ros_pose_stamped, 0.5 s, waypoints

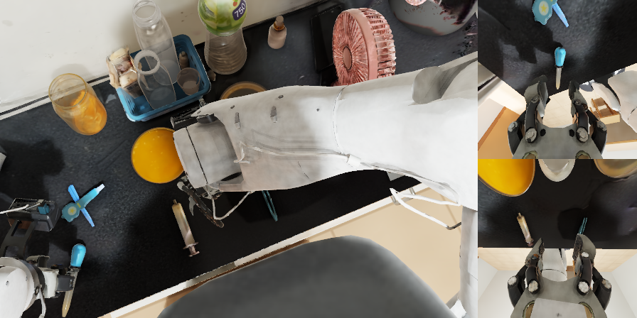R 336 -46 86, 0 -1 -100, 1 -100 1, 60. L 304 276 79, 10 -6 -99, -46 -89 1, 39. Camera 185 -6 887, 23 -9 -97, -38 -93 0
right_pose: {position: {x: 0.3363, y: -0.0457, z: 0.0859}, orientation: {x: 1.000, y: 0.005, z: 0.002, w: 0.003}}
right_gripper: {position: 0.0595}
left_pose: {position: {x: 0.3041, y: 0.2759, z: 0.0788}, orientation: {x: 0.970, y: -0.236, z: 0.055, w: 0.019}}
left_gripper: {position: 0.0387}

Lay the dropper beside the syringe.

right_pose: {position: {x: 0.3758, y: -0.1775, z: 0.0860}, orientation: {x: 1.000, y: 0.001, z: 0.000, w: 0.002}}
right_gripper: {position: 0.0600}
left_pose: {position: {x: 0.2864, y: 0.2848, z: 0.0532}, orientation: {x: 0.965, y: -0.261, z: 0.001, w: 0.001}}
left_gripper: {position: 0.0384}
